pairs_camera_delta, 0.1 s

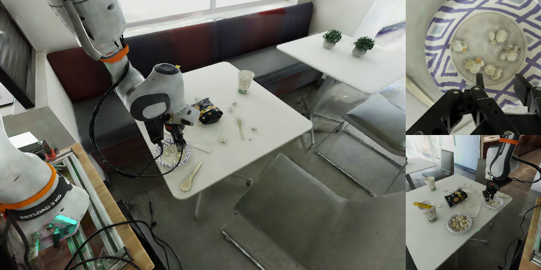R -103 43 758, -1 66 76, -43 -68 59, 42. Camera 646, 1 -66 -75

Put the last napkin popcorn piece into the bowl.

position x=+1 y=-45 z=+8 rotation rx=-0.6 ry=+2.6 rz=+3.0 grip=-1
